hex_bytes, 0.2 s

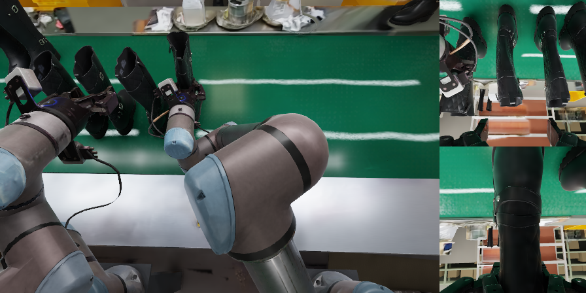R -130 570 576, -4 21 98, -100 -4 -3, 49. L -304 387 365, 0 42 91, -100 0 -1, 74. Camera 780, -2 88 48, 100 2 0

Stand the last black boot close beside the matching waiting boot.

8038077FC8068017F3E5A800800800800800800256
